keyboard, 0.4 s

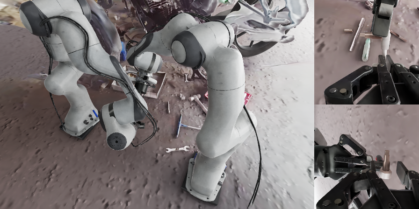R -120 752 620, -25 57 -78, 4 81 58, 40. L -115 778 574, 7 67 74, 100 1 -10, 7. Camera 898, 1 74 67, 100 -1 0

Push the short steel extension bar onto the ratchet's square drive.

R> d4 r6 w12 z15 L> x7
